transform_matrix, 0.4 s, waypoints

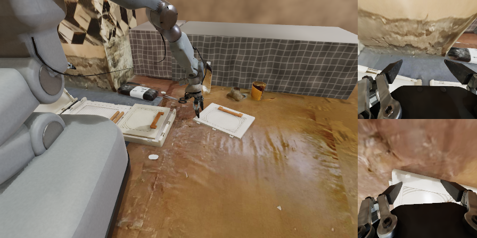R 377 -622 11, -12 -22 -97, 95 -31 -4, 99. L 547 212 238, 81 -11 -57, -15 -99 -2, 101. Camera -598 -498 666, 81 1 -58, 1 -100 0
right matrix: 0.294 0.949 -0.118 0.377 0.923 -0.314 -0.224 -0.622 -0.250 -0.043 -0.967 0.011; gripper: 0.099
left matrix: 0.565 -0.147 0.812 0.547 -0.101 -0.989 -0.108 0.212 0.819 -0.021 -0.574 0.238; gripper: 0.101

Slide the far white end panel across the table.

right matrix: 0.426 0.893 -0.147 0.354 0.875 -0.448 -0.183 -0.628 -0.229 -0.050 -0.972 0.007; gripper: 0.096
